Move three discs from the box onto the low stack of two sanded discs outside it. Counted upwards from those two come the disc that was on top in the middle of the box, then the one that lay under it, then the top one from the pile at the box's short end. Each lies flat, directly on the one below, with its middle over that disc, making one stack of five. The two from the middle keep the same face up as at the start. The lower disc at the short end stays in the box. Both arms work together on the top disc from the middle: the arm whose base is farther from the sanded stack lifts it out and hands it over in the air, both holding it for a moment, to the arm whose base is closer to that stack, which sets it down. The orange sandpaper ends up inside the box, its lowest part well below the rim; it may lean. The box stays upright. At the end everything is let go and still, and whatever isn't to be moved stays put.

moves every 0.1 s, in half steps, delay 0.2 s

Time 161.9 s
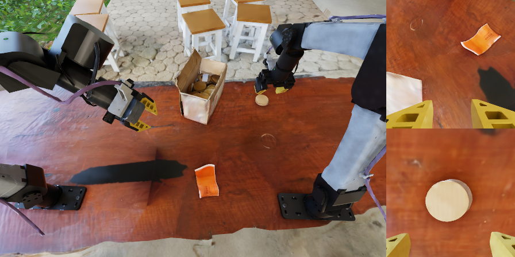C557 R573619370499599516600500505064 L475580308573568490455536418028

R500506500
R500506500
R500506500
R500506500
R500506500
R500506500
R500506500
R500506500
R500506500
R500506500
R500506500
R472478502502486503500
R445452504509472506500
R421430509514460510500
R413414511519452514500
R408402510520450515500
R404392508520450515500
R400392506521448517495
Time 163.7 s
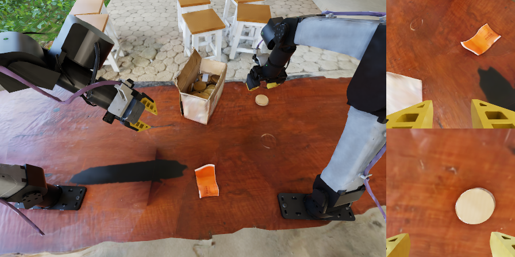C557 R562613372494598520598502521064 L475580308573568490455536418028

R397400503521446517495
R406420497519448516495
R411430498517448515500
R433450498512460511500
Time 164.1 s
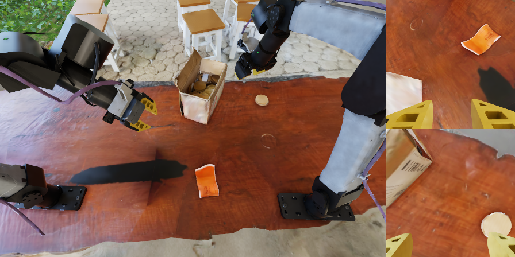C557 R547600374482595527590505544059 L475580308573568490455536418028

R431456502512458511500
R425466503511456512500
R436478503507464510500
R426482502510460510500
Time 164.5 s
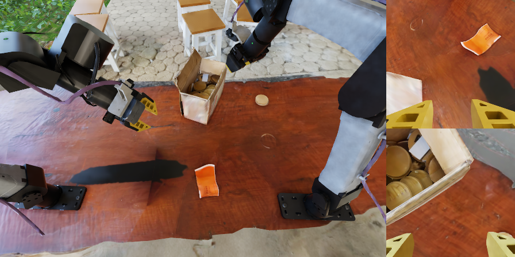C557 R536591374472591530579505561057 L475580308573568490455536418028

R419484502511456512500
R433486505510462510500
R427490507511458512500
R422492507514456513500
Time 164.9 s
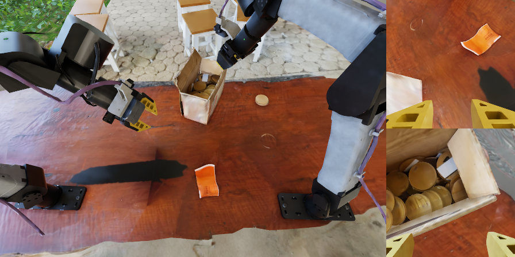C557 R526588375463588530568504573057 L475580308573568490455536418028

R415512510512456511500
R409532509510460508500
R421556513506472505500
R437564522505482504500
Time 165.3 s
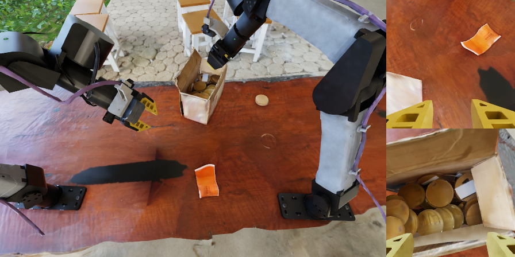C557 R517588375456586526554503584057 L475580308573568490455536418028

R454552525508488504500
R467552526507492503500
R473554521506492501500
R476554519506494501500
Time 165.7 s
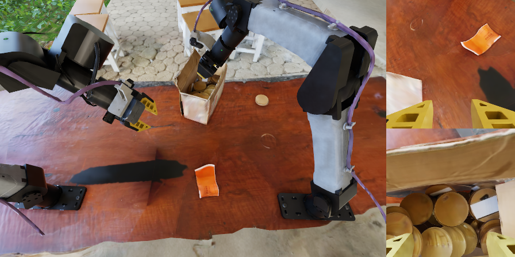C557 R509597376455587522548503588057 L475580308573568490455536418028

R480546516504494499500
R483540517506494501500
R484534519506496501500
R487532516506496501500
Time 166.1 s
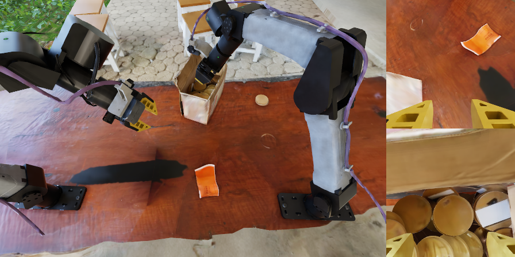C557 R507603376456587520547503588057 L475580308573568490455536418028

R487534516504496499500
R489538515504496499500
R487540514504496499500
R489536512504494499500
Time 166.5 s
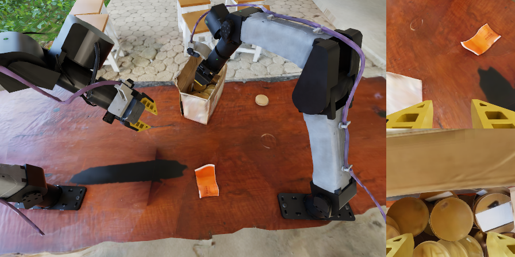C557 R507605376456587521547503588057 L475580308573568490455536418028

R487528514506494501500
R487522514506496501500
R489520512504496502500
R489518512504496502500
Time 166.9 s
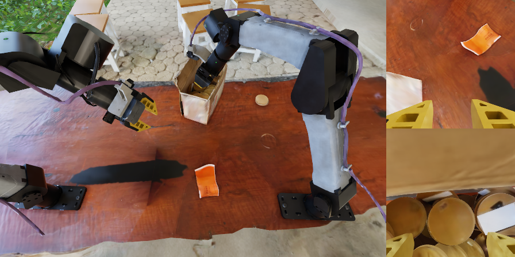C557 R507608377457588520547503588057 L475580308573568490455536418028

R491520511504496502500
R491518508
R493512505
R495502503
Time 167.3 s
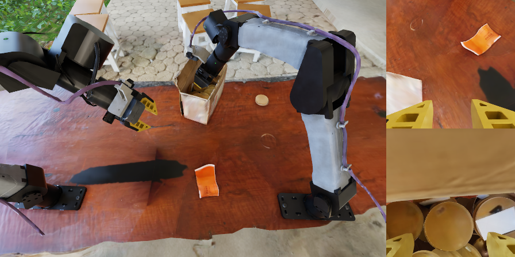C557 R506609377456587521546502589057 L475580308573568490455536418028

R496496501
R497496499
hold
hold
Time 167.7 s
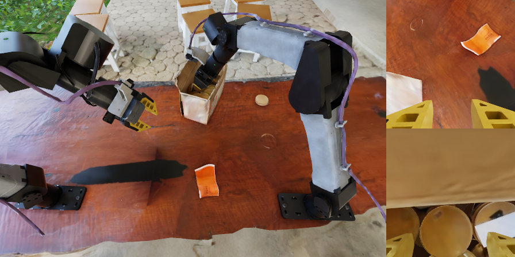C557 R506610378456587522546501589057 L475580308573568490455536418028

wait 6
R499506498
R499512498
R499516498
R497522499
R497522502
R495522503
R498518504
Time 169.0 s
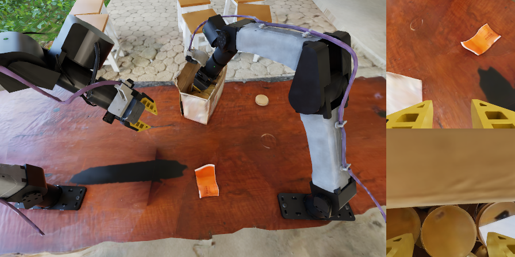C557 R505612378456587521545502589057 L475580308573568490455536418028

R500516500
R501516497
R502516496
R502516496
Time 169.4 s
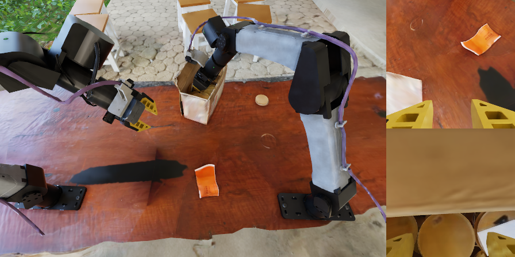C557 R505613379455586522545500589057 L475580308573568490455536418028

R502516496
R502516496
R504516495
R504516495
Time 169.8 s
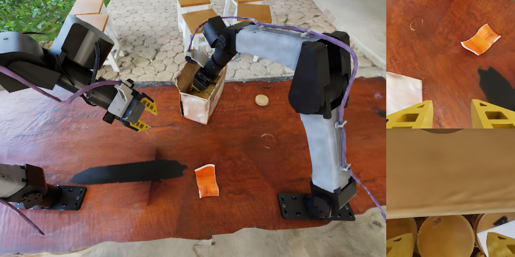C557 R505613379455586522545500589057 L475580308573568490455536418028

R504516495496500498495
R504514495496500498495
R504514495497500495495
R505514497
R506512498
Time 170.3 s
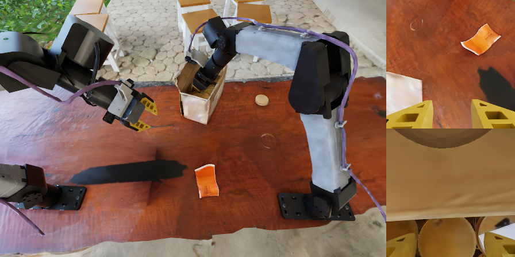C557 R504613379454586522545501590052 L475580308573568490455536418028

R508512497
R506512498
R506512498
R505512497
R505510497
R505510497
R505510497
R505510497
R505510497
R505510497
R505510497
R505510497
R505510497
R505510497
R505510497
R505498497
R505486497
R511482495493490490500
R514478493490480485500
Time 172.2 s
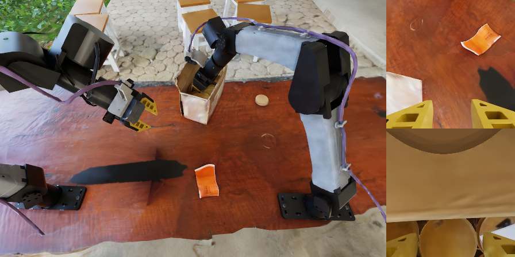C557 R504613378454586522544501590051 L475580308573568490455536418028

R516478491491482487500
R520480486493488490500
R519480485495494496500
R516482489
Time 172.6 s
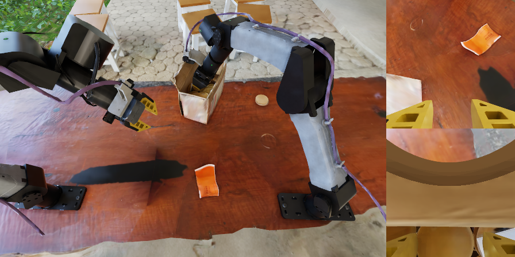C557 R504613379458589516539502592051 L475580308573568490455536418028

R512478496
R512478496
R509478496
R505478497
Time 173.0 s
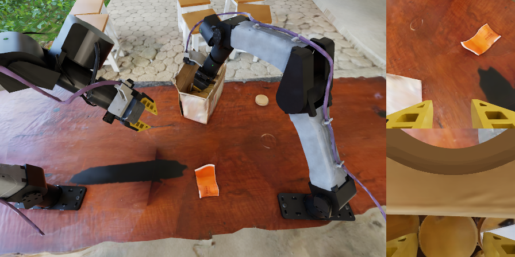C557 R505613378459590514537502593051 L475580308573568490455536418028

R499478498
R497478502
R495480503
R493480505503500505500
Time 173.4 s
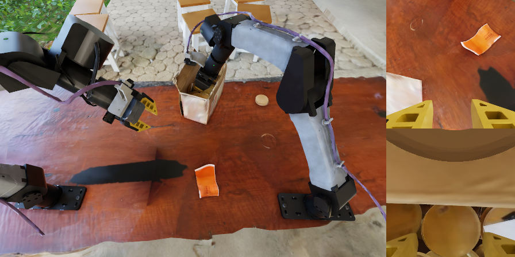C557 R506613377461591512536504593051 L475580308573568490455536418028

R495480506505500504500
R493482507505500504500
R493486507505500504500
R495488506505500504500
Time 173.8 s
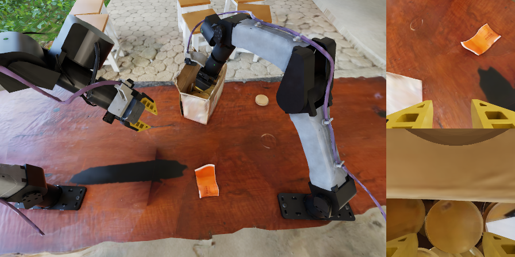C557 R506613376461591511536505593051 L475580308573568490455536418028

R496490505
R497490507
R497490507
R497490507
R496492505
R496492505
R498492504
R499494503
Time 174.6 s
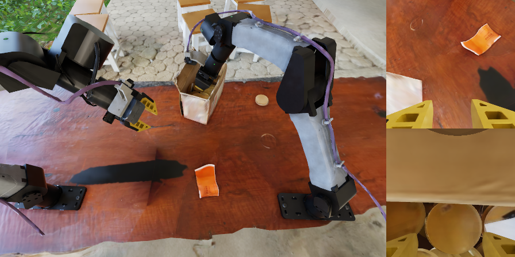C557 R506612376460591511536504593051 L475580308573568490455536418028

R501496502
hold
hold
hold
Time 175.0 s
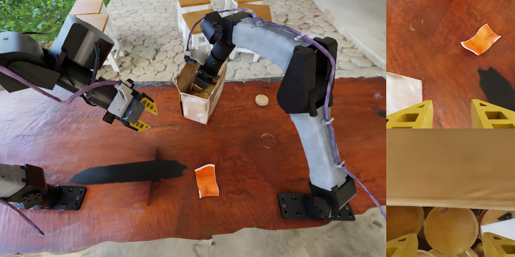C557 R506611377459590513536503593051 L475580308573568490455536418028

hold
R502508499499502498507
R502514499499502498507
R502520499
R502522499
R501522502
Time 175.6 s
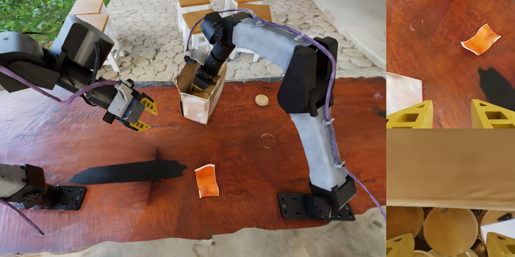C557 R506612377459590513536503593057 L475580308573568490455536418028

R501522502
R501522502
R502522499
R503520498
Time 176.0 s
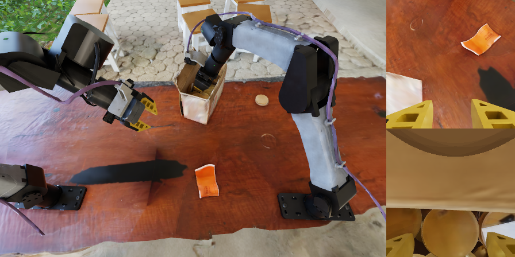C557 R506613377458590514536502593057 L475580308573568490455536418028

R505520497
R505520497
R505520497
R505520497
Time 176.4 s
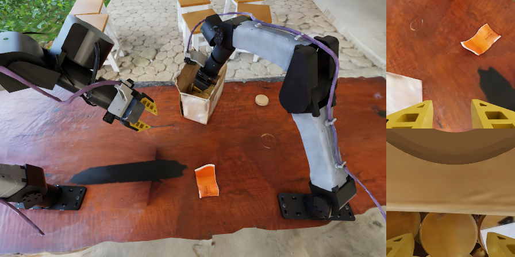C557 R505613378458590515536502593057 L475580308573568490455536418028

R505520497
R505520497
R505518497495500496495
R504518495495500496495
R505516497496500498495
R502514496
R503514498
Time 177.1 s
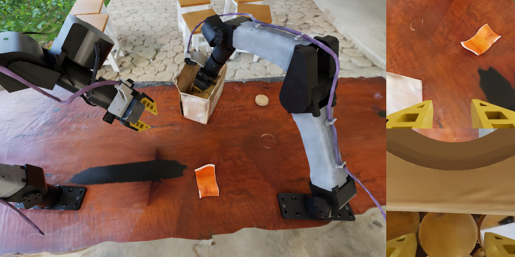C557 R506613378458590514537502593052 L475580308573568490455536418028

R502512496
R502512496
R502512496
R502512496
R502512496
R502512496
R503512498
R503512498
R503512498
R502512496
R503512498
R503512498
R503510498
R502510496
R502512496
R502512496
R503512498
R503512498
R503510498498500497495
R502512496498500497495
R503510498498500497495
R503508498
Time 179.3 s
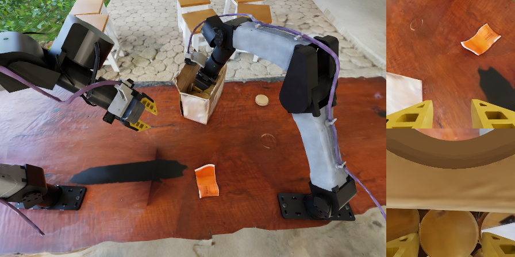C557 R506614378458590514536503593048 L475580308573568490455536418028

R504508499
R503506501
R502506499
R502506499
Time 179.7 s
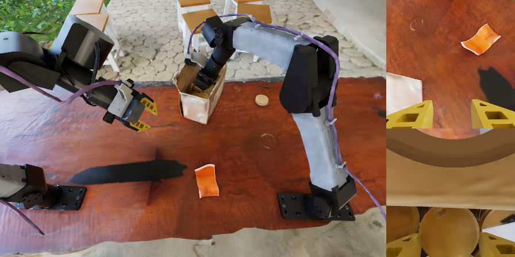C557 R506614377458590514537503593044 L475580308573568490455536418028

R501506502
R501506502
R500504500
R500504500
R500504500
R500504500
R500504500
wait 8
R500504500500500500495
R500504500500500500495
R500504500500500500495
R500504500500500500495
hold
hold
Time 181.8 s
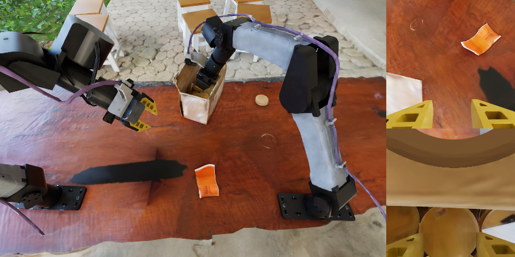C557 R506614377458590514537503593038 L475580308573568490455536418028

R500504500
R500504500
R500504500
R500504500
R502504499
R502504499
R501504497
R501504497
R501504497
R502504499
R502504499
R502504499
R501504497
R501504497
R501504497
R502504499
R501496497
R502486499
R500480500497502502508
R498472504498502504508
R494470509494506512505
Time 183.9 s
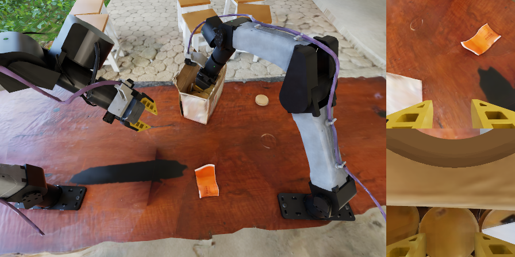C557 R506614377458590514537503593037 L475580308573568490455536418028

R490470514492512520500
R492470513492512523500
R494472512494510519500
R492472510499506516500
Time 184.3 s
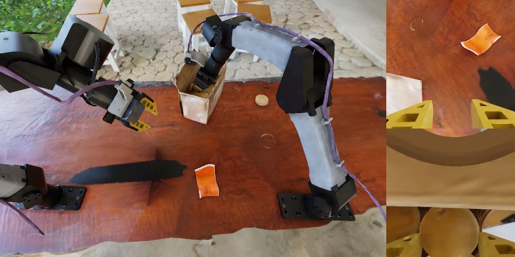C557 R506614378457590511538507592043 L475580308573568490455536418028

R492472510501504512500
R492472510502504511500
R492472510502502511500
R492474510502502511500
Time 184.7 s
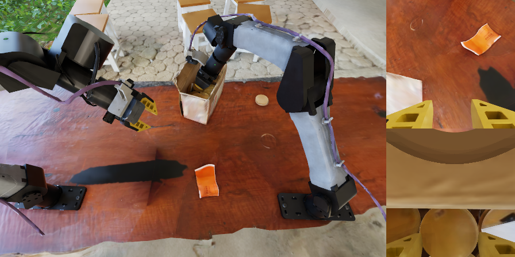C557 R506614378455589510540511591043 L475580308573568490455536418028

R491474508504500509500
R493476507505500507500
R493476507506500505500
R495478506506498505500
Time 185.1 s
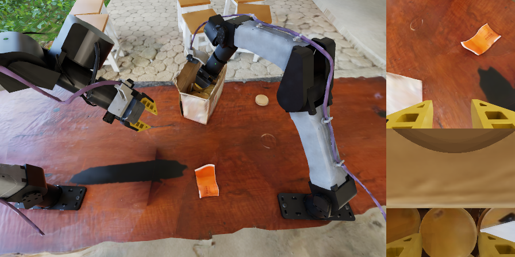C557 R506613378453588509542513590043 L475580308573568490455536418028

R495482503505498504500
R496484505
R496484505
R498488504
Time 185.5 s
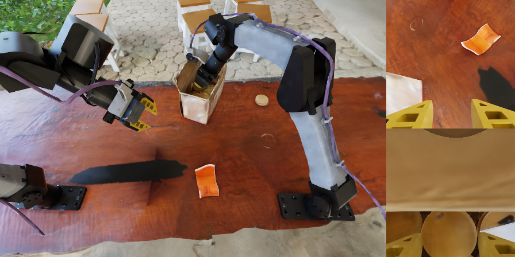C557 R505612378452587509541513590043 L475580308573568490455536418028

R499492503
R499492503
R498492501
R498494501
R498494501
R500494500
R502494499
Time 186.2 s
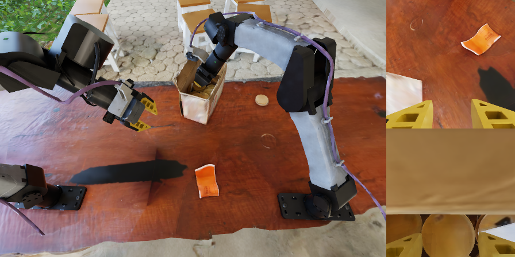C557 R505612379451587510541513590043 L475580308573568490455536418028

R502496499
R502496499
R502496499
R502496499
R502502499
R503508501
R503510501
R503512501
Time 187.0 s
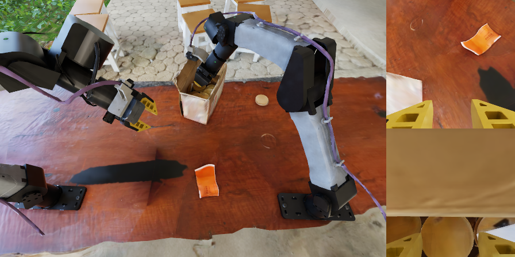C557 R505612379451587510541512590043 L475580308573568490455536418028

R503510501
R503512501
R502518499
R502516499
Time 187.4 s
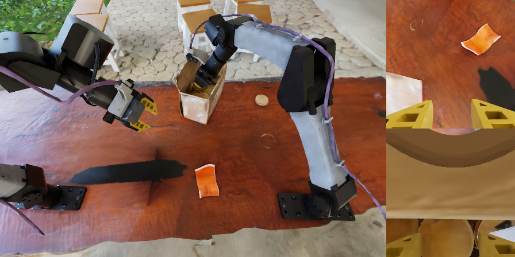C557 R505613379451586510541512591043 L475580308573568490455536418028

R503516501
R503516501
R504516499
R504516499
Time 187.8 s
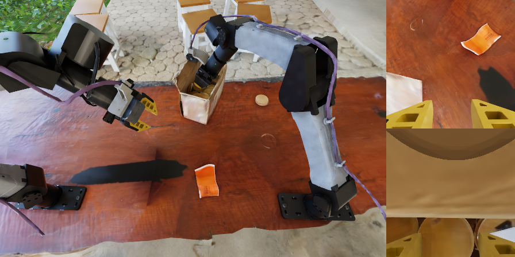C557 R505613379450586511540512591043 L475580308573568490455536418028

R504516499
R504516499
R504516499
R504516499
R508514497495502493500
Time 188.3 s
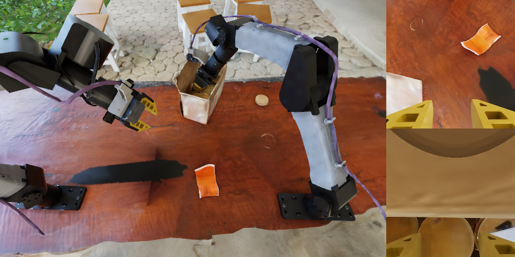C557 R505613379450586511540512591043 L475580308573568490455536418028

R512514496495502489500
R515512494492500488500
R517512493491500487500
R516514491488498489500
R513526486484498491500
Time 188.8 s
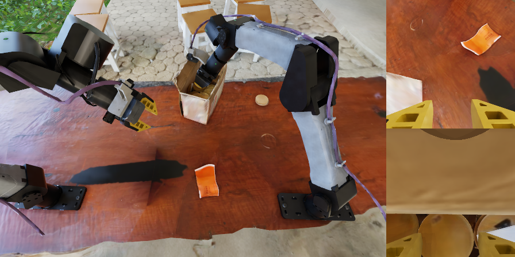C557 R505612379450586512540511591043 L475580308573568490455536418028

R507534483481496494500
R504536481481494496500
R498528480481492501500
R495522479482492505500
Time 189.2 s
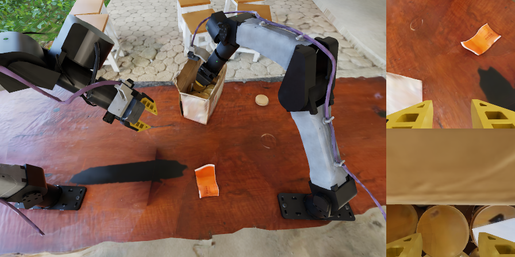C557 R506612380451587510540512591043 L475580308573568490455536418028

R496520481483494504500
R496518483487496502500
R499520484487498499500
R499522484486498497500
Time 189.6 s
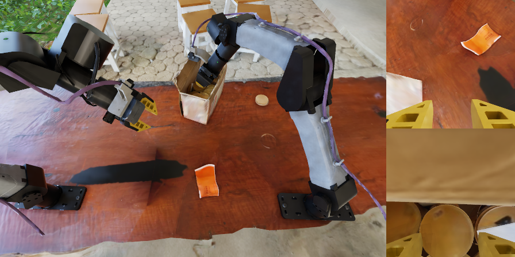C557 R506612379449586506537515592043 L475580308573568490455536418028

R499522484486498497500
R499522484488498496500
R499520488489498498500
R500514490492498498500
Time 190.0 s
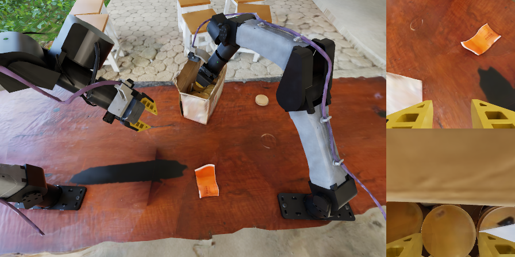C557 R505613378448585505536517592043 L475580308573568490455536418028

R499514491493498497500
R500514493
R501512494
R501512494
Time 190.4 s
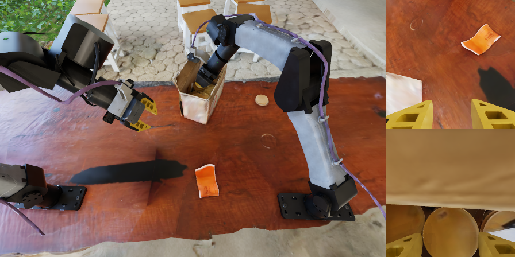C557 R505613378448585503536519592043 L475580308573568490455536418028

R501512494
R501512494
R502500496
R502490496
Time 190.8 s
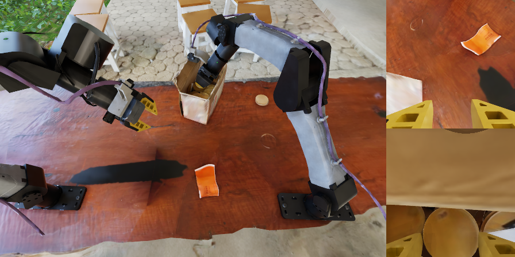C557 R505613378448585502536519592043 L475580308573568490455536418028

R501480497499502498500
R499470498501502502500
R491472504510504508500
R485472513516506513500
